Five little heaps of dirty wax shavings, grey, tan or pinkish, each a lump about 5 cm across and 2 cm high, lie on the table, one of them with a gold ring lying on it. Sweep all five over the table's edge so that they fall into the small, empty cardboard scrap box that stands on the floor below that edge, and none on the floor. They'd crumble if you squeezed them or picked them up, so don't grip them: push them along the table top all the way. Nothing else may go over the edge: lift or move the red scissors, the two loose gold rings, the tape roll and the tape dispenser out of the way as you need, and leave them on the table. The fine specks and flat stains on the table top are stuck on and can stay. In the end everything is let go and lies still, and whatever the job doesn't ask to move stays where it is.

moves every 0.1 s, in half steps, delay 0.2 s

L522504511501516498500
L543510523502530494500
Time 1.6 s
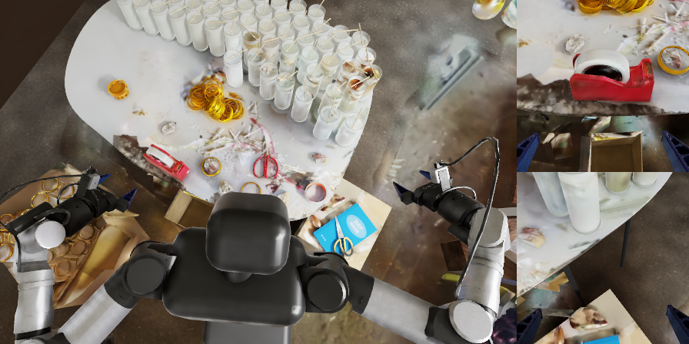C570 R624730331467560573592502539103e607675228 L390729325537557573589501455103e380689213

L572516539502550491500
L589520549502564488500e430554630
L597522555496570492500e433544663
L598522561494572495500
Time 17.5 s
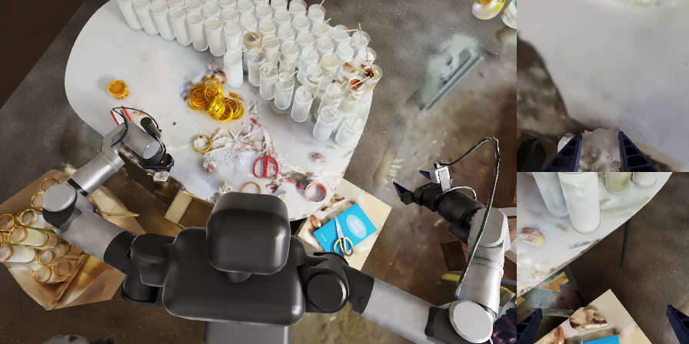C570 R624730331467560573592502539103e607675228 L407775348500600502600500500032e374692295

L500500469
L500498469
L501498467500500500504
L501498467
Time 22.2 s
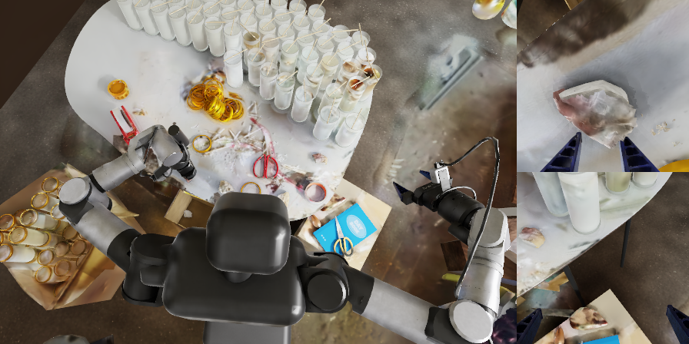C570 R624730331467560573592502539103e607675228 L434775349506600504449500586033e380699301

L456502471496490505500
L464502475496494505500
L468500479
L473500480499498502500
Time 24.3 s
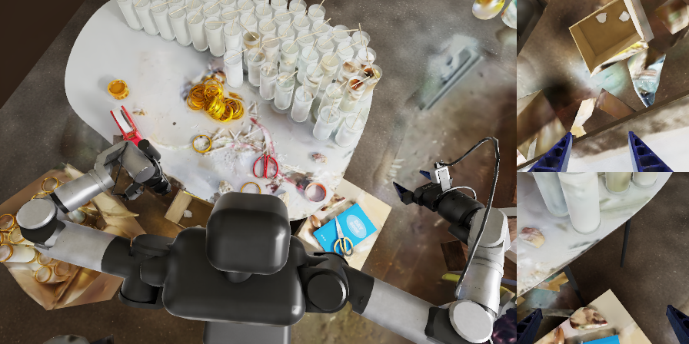C570 R624730331467560573592502539103e607675228 L415768332501600500443500582052e369685285

L618476500505524494510
L623488494504526493514
L620490497504524493510e562562576
L619494495502524494514e572554576
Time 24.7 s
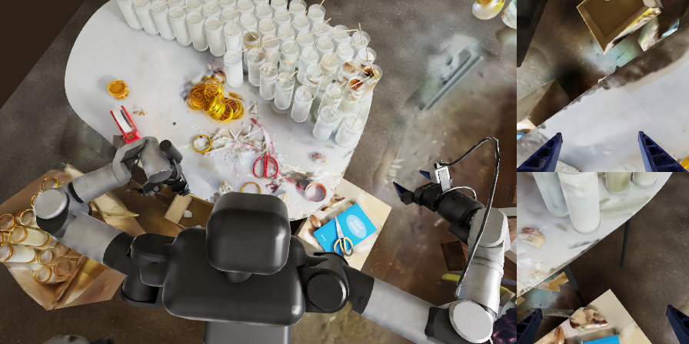C570 R624730331467560573592502539103e607675228 L439762332506600503456500590069e376693296

L620494497502522494510
L620496497504522493515
L620496497504524493510
L613498496502522494514
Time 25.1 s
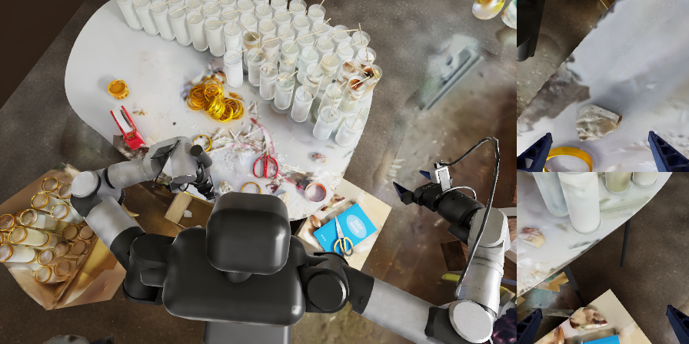C570 R624730331467560573592502539103e607675228 L464760331512599503472500596086e392702311

L609500498501520496509e586496546
L582502499503516497509e565486534
L558500499503512497505
L528500500
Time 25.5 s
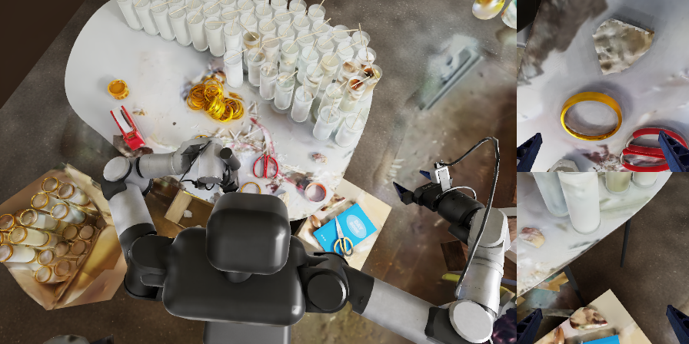C570 R624730331467560573592502539103e607675228 L486760330517599502486500599100e406704320

L510500501
hold
hold
hold
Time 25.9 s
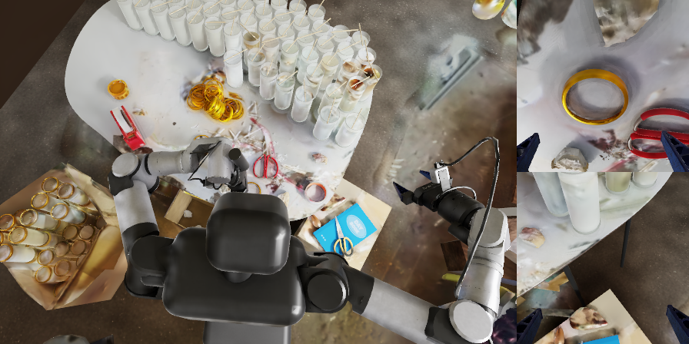C570 R624730331467560573592502539103e607675228 L490760330518598502489500599102e412704322

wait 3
L512522495499500510500
L525542489497500519500
L522556487497500516500
L511564496499498510500e529510503
L504556495e510508501
L498540499
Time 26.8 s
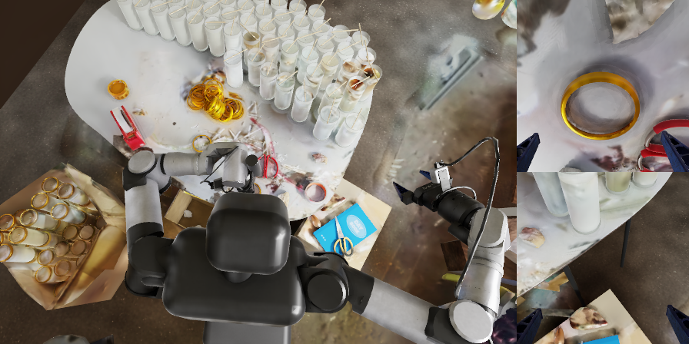C570 R624730331467560573592502539103e607675228 L494771328508600501488499599102e420706323

L500522500498500499461
L500510497497500500461
L501502498500500500473
L500500497500500500490
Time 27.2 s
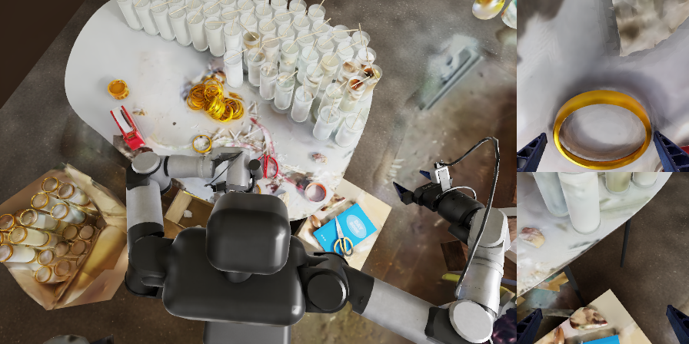C570 R624730331467560573592502539103e607675228 L494776328507600501488500599082e421707323

L500500497500500500490
L500500497500500500490
L500478500
L499454504
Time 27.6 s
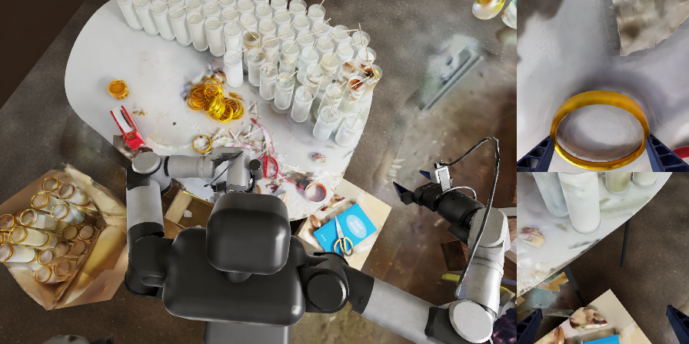C570 R624730331467560573592502539103e607675228 L494776328507600501488500599074e421707323

L489458535
L477478559
L466492584
L462496598
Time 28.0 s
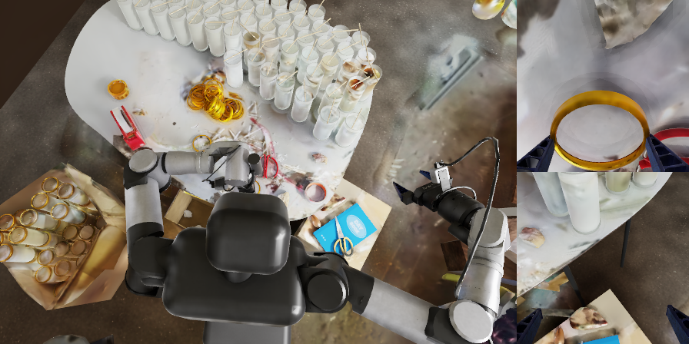C570 R624730331467560573592502539103e607675228 L491770333507600501490500599074e420704324

L457496607
L458496606
L468508585
L474520565
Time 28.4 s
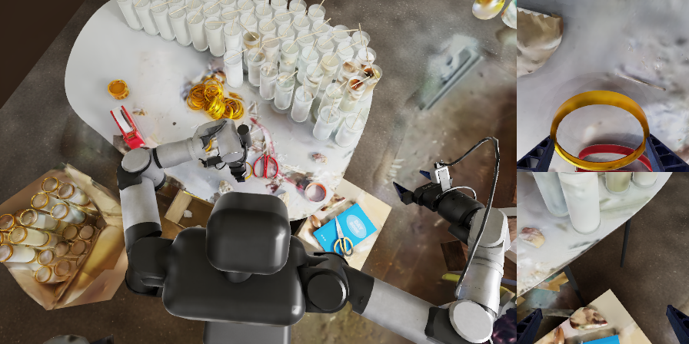C570 R624730331467560573592502539103e607675228 L483770354507600501490500600074e417701324

L489530532
L494536510
L498526499497500500525
L498510499499500502525
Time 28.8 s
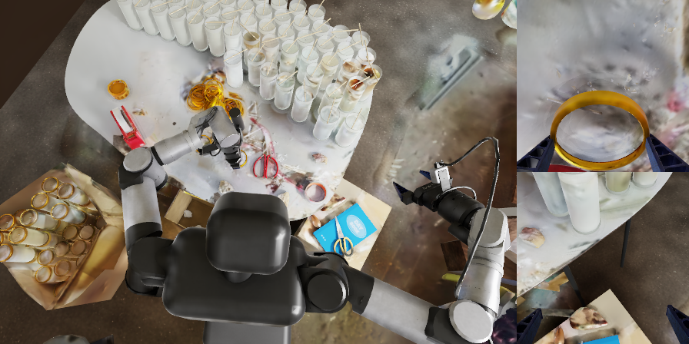C570 R624730331467560573592502539103e607675228 L480775362507600501488499599074e419702324

L502502501500500500517
hold
hold
hold
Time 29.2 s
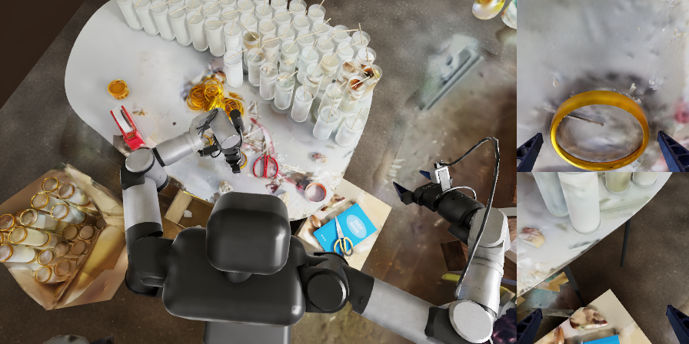C570 R624730331467560573592502539103e607675228 L480776362507600501488500599097e419703324

hold
L501476496
L501452490
L502440463502506501480
L503446434502510504480
L505462413500514506465
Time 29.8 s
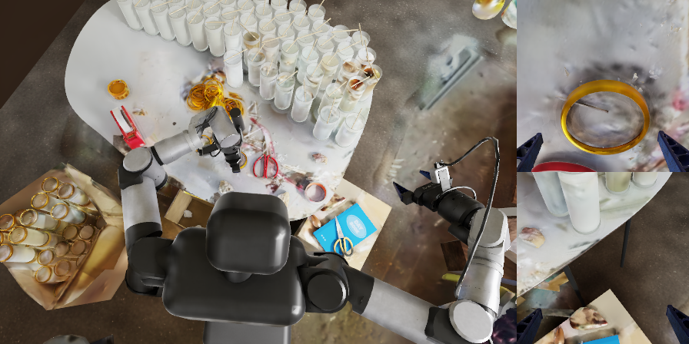C570 R624730331467560573592502539103e607675228 L480771360506600501489500599094e418701324

L505472407499514507475
L505494407499514507467
L502510413500514506478
L498540441499510504484e494504498
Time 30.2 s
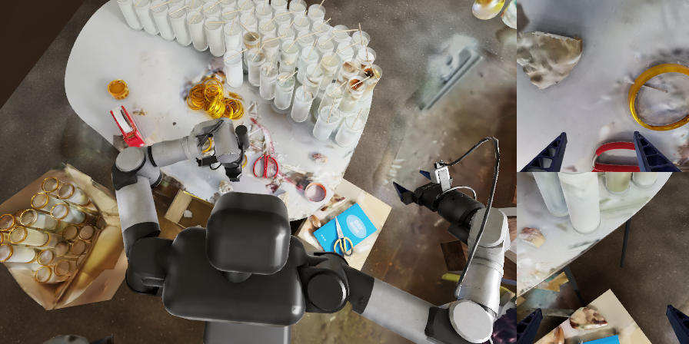C570 R624730331467560573592502539103e607675228 L481764342502600500497500600053e415698324

L497560469500504503494e495514496
L478552492
L467536493
L455518501
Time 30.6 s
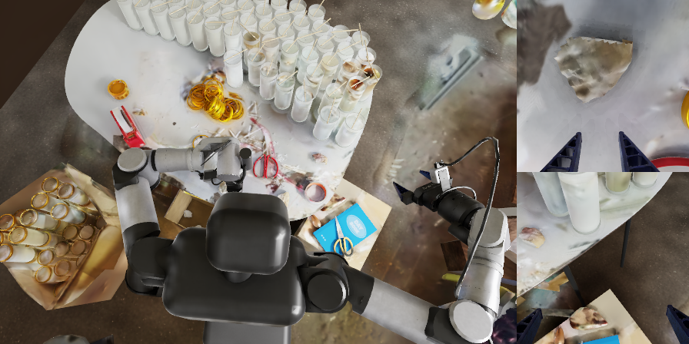C570 R624730331467560573592502539103e607675228 L481773332500600500502500600033e413700323

L453506500
L472500500
L493498499
hold
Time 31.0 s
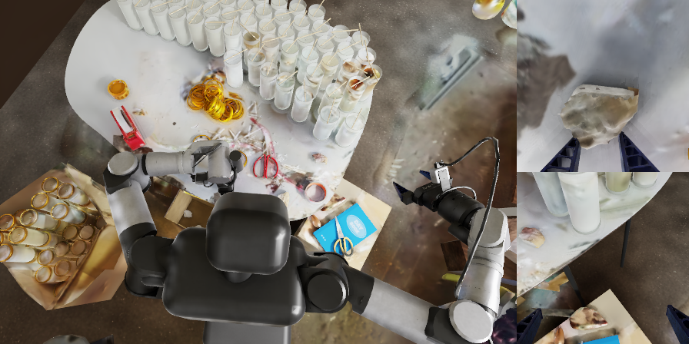C570 R624730331467560573592502539103e607675228 L473776332499600500502500600033e407701321

hold
hold
L474496497498510499500
L450496494498518499500
L425498502500514500500
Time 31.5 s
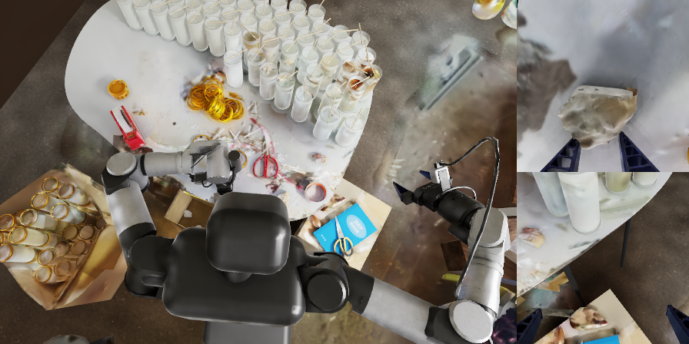C570 R624730331467560573592502539103e607675228 L471775332500600500506500600033e403700319

L415498504500510500500
L407500511500500500500
L412500512500492500500
L420500511500484500500e446492452
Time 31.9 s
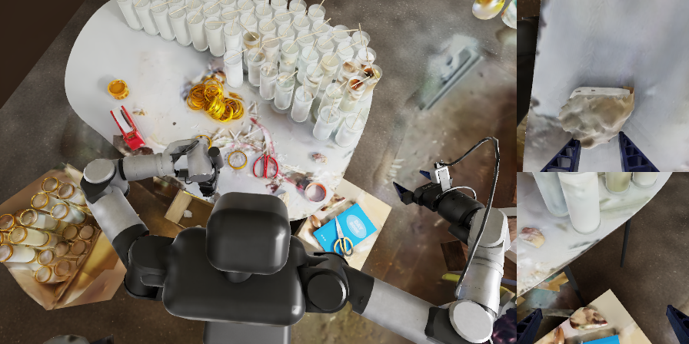C570 R624730331467560573592502539103e607675228 L454775333500600500513500599033e391697312

L427500509500480500500e455494454
L435500506500476500500
L444500505500474500500
L452500501499476502500
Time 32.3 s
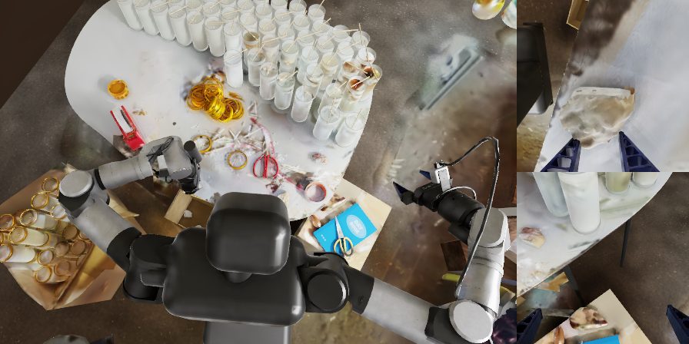C570 R624730331467560573592502539103e607675228 L439775335500600500499500600033e381693303

L455500501499476502500
L462500502500476500500
L466500500500478500500
L471500497500480500500
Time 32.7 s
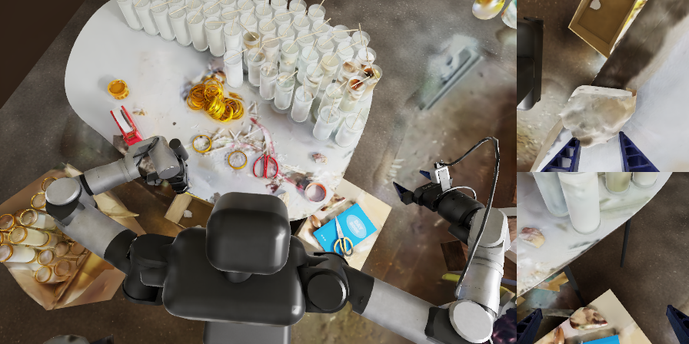C570 R624730331467560573592502539103e607675228 L430775336500600500482500598033e376690297

L471500497500482500500
L474500494500488500500
L474500494500492500500
L474500491
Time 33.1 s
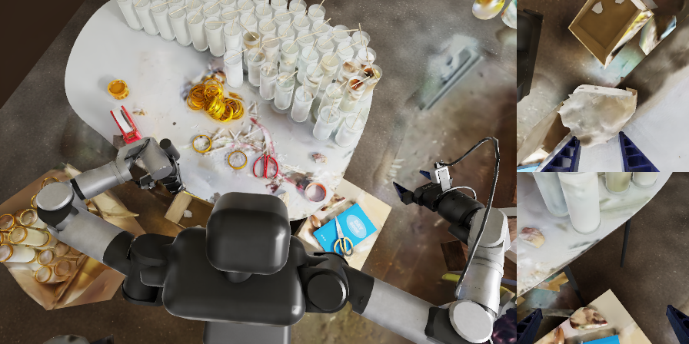C570 R624730331467560573592502539103e607675228 L425775335500600500471500596033e373687294

L471500491
L471500491500498500504
L472498490
L472500490499500502516
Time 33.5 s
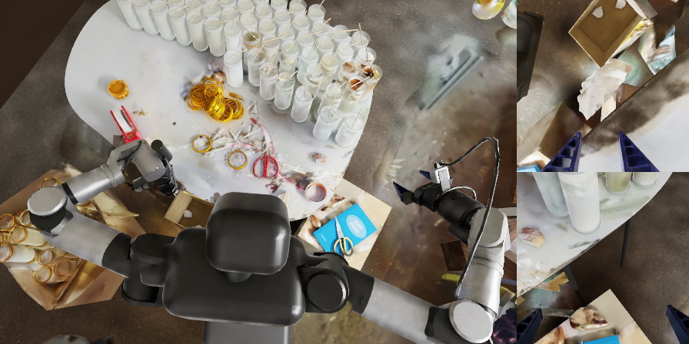C570 R624730331467560573592502539103e607675228 L418775333501600500468500595033e371684289

L472500490499500502514e491492479
L484500494500498500508
L494500498
hold
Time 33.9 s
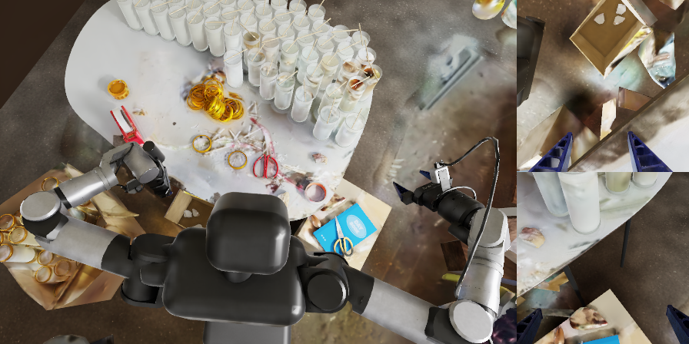C570 R624730331467560573592502539103e607675228 L413775332500600500468500595048e370682286

hold
hold
hold
hold
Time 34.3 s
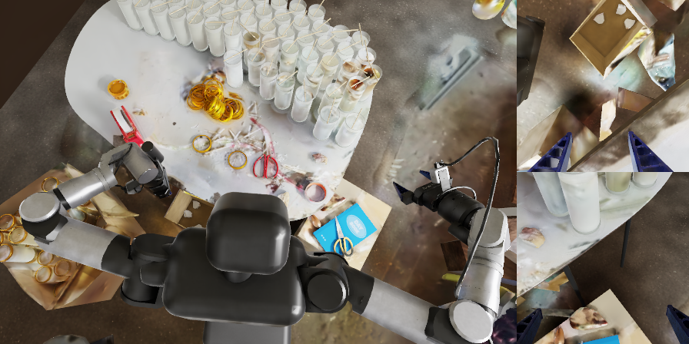C570 R624730331467560573592502539103e607675228 L414775332500600500468500595048e369681286

hold
L514478499500504500500
L529454496501506498500
L568440497504512495500
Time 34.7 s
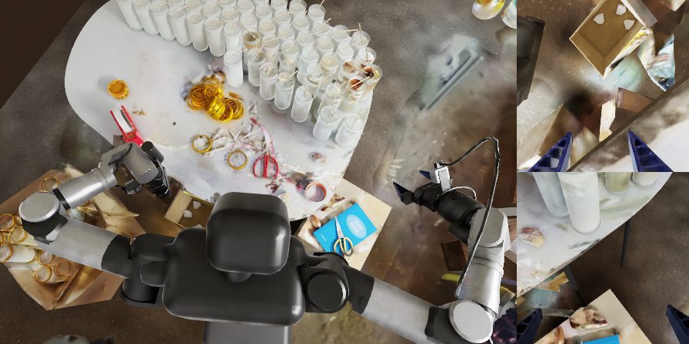C570 R624730331467560573592502539103e607675228 L415774331500600499469501595048e370681286

L596440492504518493500
L622462488503524490500
L631484487503524490500
L635494485502526491494e556578579
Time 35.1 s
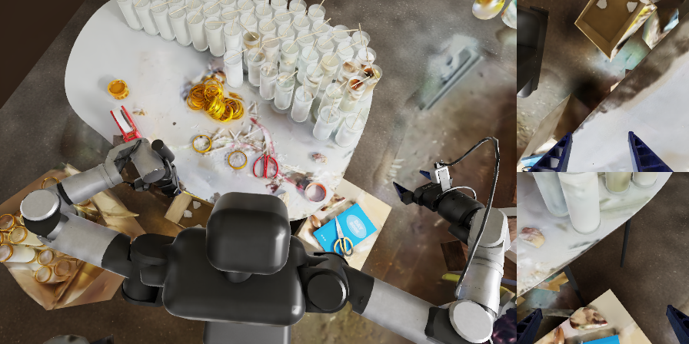C570 R624730331467560573592502539103e607675228 L432763329505600501479500598048e374684293

L631494484502526491494e569578579
L634492487502524488494
L631492487501524490500
L631496487499524492500
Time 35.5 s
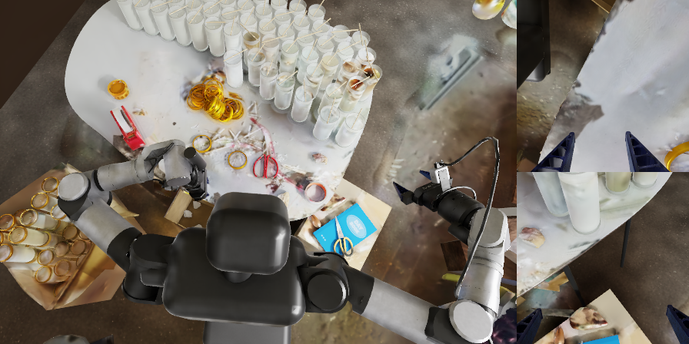C570 R624730331467560573592502539103e607675228 L461762326513599501496500600043e387697308

L631498487499524492500
L628498488499524492495
L628498488499524492495
L631500487499522492495
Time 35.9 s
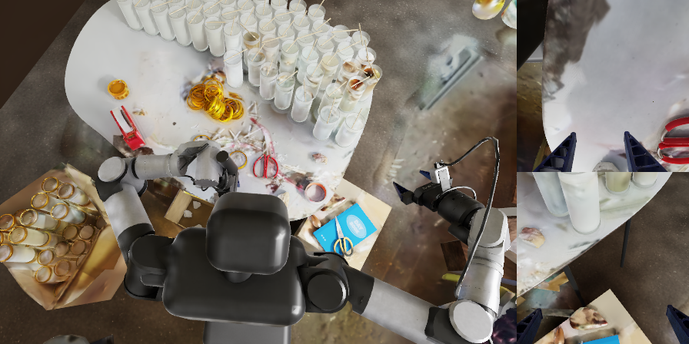C570 R624730331467560573592502539103e607675228 L485761323519598497512500599041e405703319

L631502487499522492500
L627502489498522490500
L624502489498522490500
L595502493500516494500
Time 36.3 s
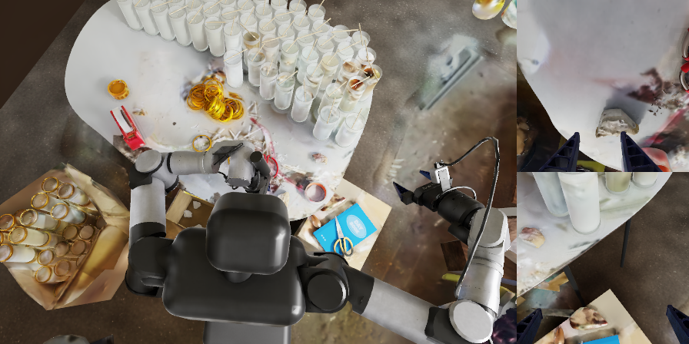C570 R624730331467560573592502539103e607675228 L516761320526596491531500595036e430705324

L569502495500510497500
L534502500
L510502501
hold
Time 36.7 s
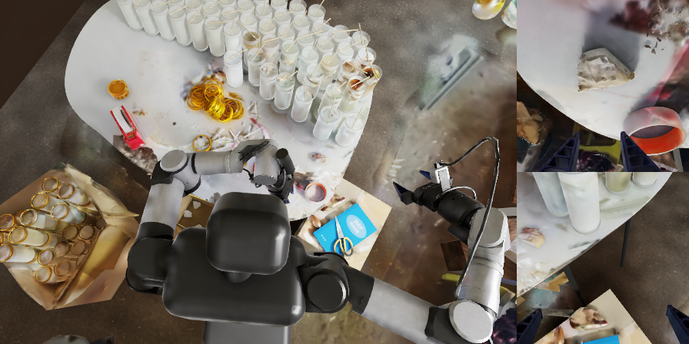C570 R624730331467560573592502539103e607675228 L531760318529595488539500592036e443705324

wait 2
L519510490
L539518478
L542528475
L533534483
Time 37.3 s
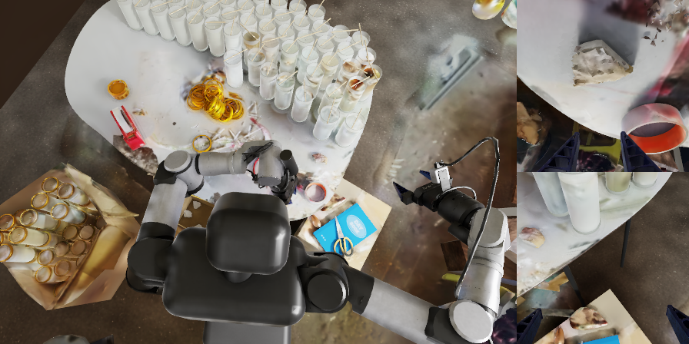C570 R624730331467560573592502539103e607675228 L535762316529595488539499592036e447706323

L515552492
L503566497e500518494
L478550508e479508503
L459526515
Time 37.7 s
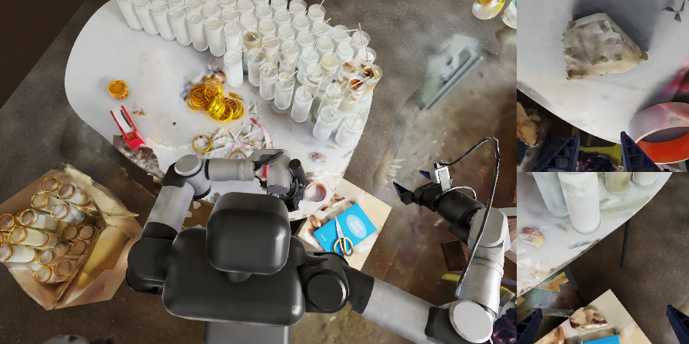C570 R624730331467560573592502539103e607675228 L539772314529595489539499592036e450709322

L456510518
L457504514
L475500508
L494498500
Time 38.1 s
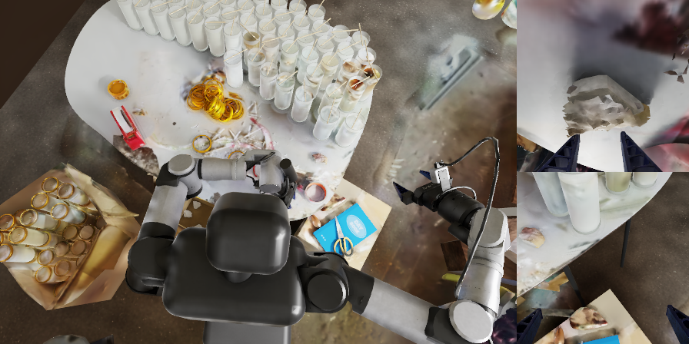C570 R624730331467560573592502539103e607675228 L531776318528595489539499592036e444710322

L501498496
hold
hold
hold
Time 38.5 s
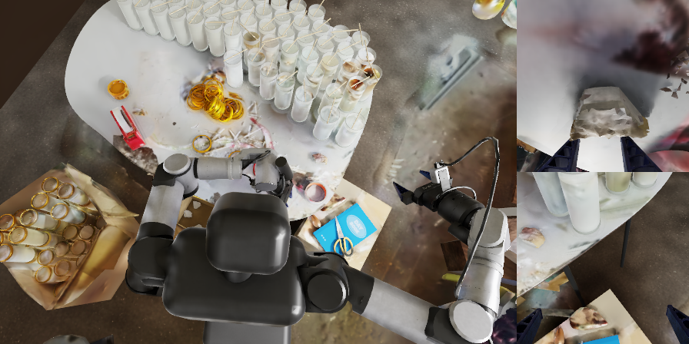C570 R624730331467560573592502539103e607675228 L530775318529595489539499592036e442710323

hold
L503498505
L505496509
L482498519500498503500
L457500524502494504500
L428500533502490507500
L415498533502490507500
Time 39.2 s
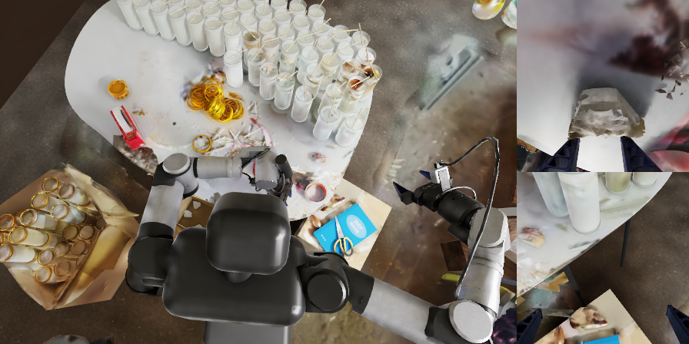C570 R624730331467560573592502539103e607675228 L526775321527596489537500593036e439709323

L411498535504492508500
L410500529504494508500
L409500531502494507500
L407500529502494507500e431504486
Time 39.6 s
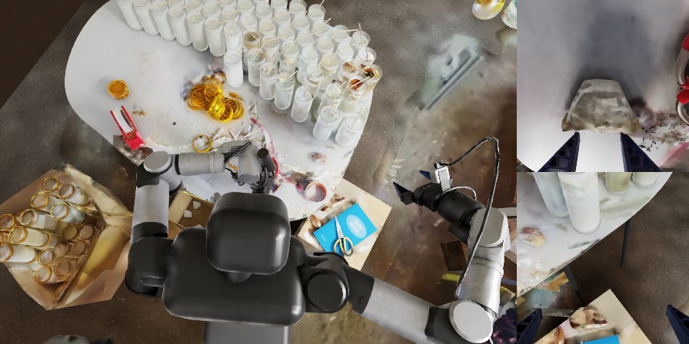C570 R624730331467560573592502539103e607675228 L508775328522597492532500595036e425708323

L407500529504492508500e435506482
L409502528504488508500
L407500529504484508500
L407500526502482507500
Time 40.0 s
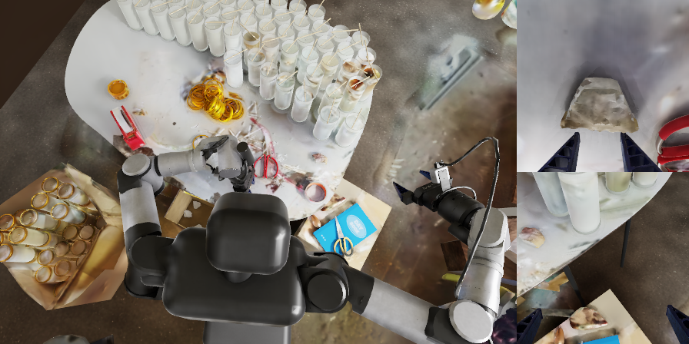C570 R624730331467560573592502539103e607675228 L492775333518598495527500596036e413707321

L407500521502478507500
L404500518501474508500
L406500512501472508500e440496463
L406500510501470508500e441498458
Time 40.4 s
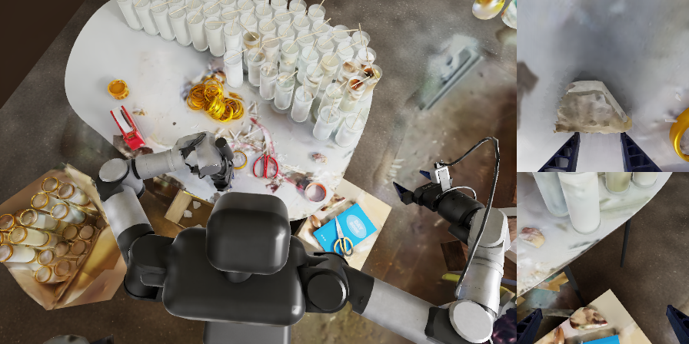C570 R624730331467560573592502539103e607675228 L472775337513599498513500599036e400704316

R484512510491492495493 L408500504501472508500
R466524521485482490494 L412500502501472508500
R441538539476468479484 L423500498500472506500
R426554548468460473486 L434500494499474504500
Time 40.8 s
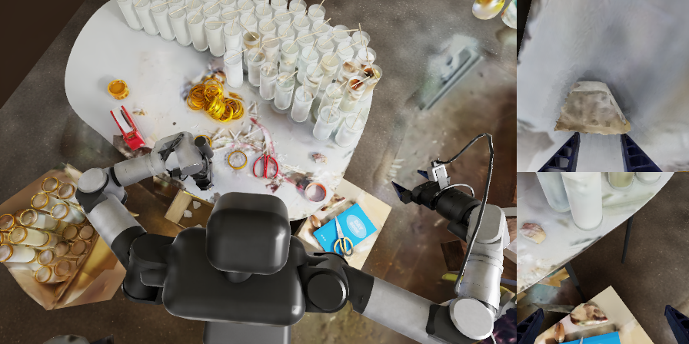C570 R621732333465564568589501545098e608672234 L451775339506600501489500599036e387702308

R414558556470454467479 L444500492499478504500
R417562553471452463485 L450500492500478503500
R412562554477452459479 L457500492500480503500e476494472
R411562556481450458485 L462500492499482504500e481498476
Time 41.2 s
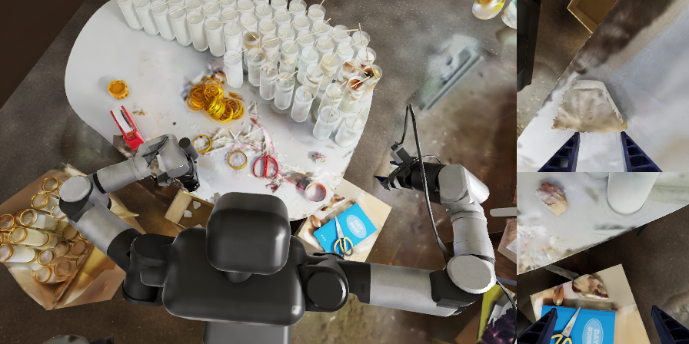C570 R605745344467585540570494571072e608665256 L439775337503600501472500596036e380698301

R411560553485450456479 L467500493500484503500
R415558551489450454485 L468500494500486503500
R418560548494452458481 L472500492499488502500
R423562545497454461488 L475498492499490502500
